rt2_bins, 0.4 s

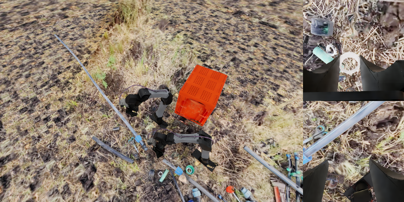R 230 -389 304, 44 -38 -81, -64 -77 1, 68. L 279 -28 90, 63 -11 -77, -70 -52 -49, 31. Camera 557 176 1324, -42 -42 -81, -71 70 0

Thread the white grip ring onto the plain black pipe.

0 128 128 128 128 128 128 55 127 141 149 165 147 113 255
